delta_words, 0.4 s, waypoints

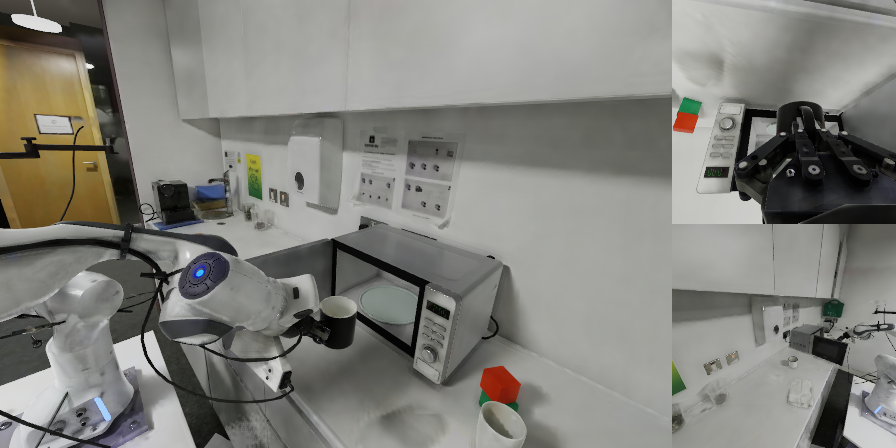R -18 421 506, 45 71 54, -78 1 63, 12. Camera 571, 1 31 95, 100 -3 0

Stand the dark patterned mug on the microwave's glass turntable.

R right 7 up 2 away 11 tipaway 2 tipright 1 close 12
